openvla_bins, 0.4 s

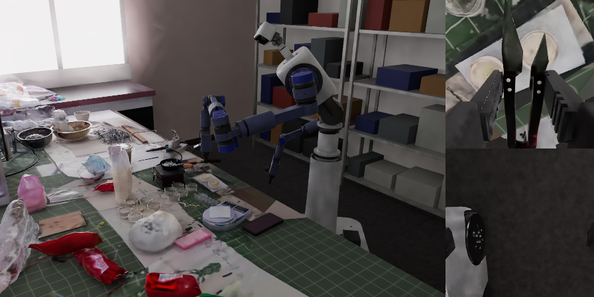R 317 203 2672, -23 89 39, 18 -35 92, 82. L -80 52 1936, 0 94 34, -6 -34 94, 26. Base. Head 26 61. Camera 839, 0 -94 -34

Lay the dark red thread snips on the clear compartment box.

128 128 128 128 128 128 252 147 114 66 128 172 143 46 128 128 128 128 128
